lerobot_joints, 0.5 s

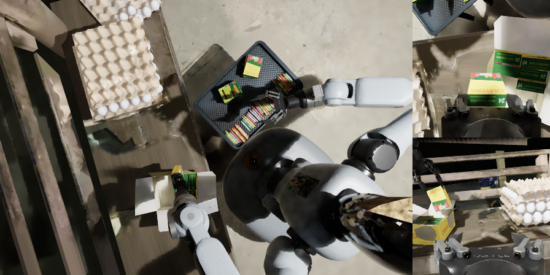R joints -145 16 81 137 66 4 -16, 360 -122 188, 60 77 -22, 77 -63 -8, 85. L joints 68 62 -31 -121 -38 -14 39, 414 264 223, 33 -6 -94, -72 63 -29, 67. Camera 404 111 1242, 3 -4 -100, -78 -63 0
{"right_j1.pos": -144.8, "right_j2.pos": 16.1, "right_j3.pos": 80.7, "right_j4.pos": 136.9, "right_j5.pos": 66.2, "right_j6.pos": 4.0, "right_j7.pos": -15.7, "right_grip.pos": 83, "left_j1.pos": 67.8, "left_j2.pos": 62.0, "left_j3.pos": -30.8, "left_j4.pos": -121.0, "left_j5.pos": -38.1, "left_j6.pos": -13.7, "left_j7.pos": 38.8, "left_grip.pos": 66}

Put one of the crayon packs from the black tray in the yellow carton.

{"right_j1.pos": -147.7, "right_j2.pos": 42.8, "right_j3.pos": 105.8, "right_j4.pos": 139.2, "right_j5.pos": 70.7, "right_j6.pos": -19.0, "right_j7.pos": -33.8, "right_grip.pos": 84, "left_j1.pos": 61.1, "left_j2.pos": 59.4, "left_j3.pos": -24.2, "left_j4.pos": -129.6, "left_j5.pos": -26.0, "left_j6.pos": -8.5, "left_j7.pos": 33.2, "left_grip.pos": 50}
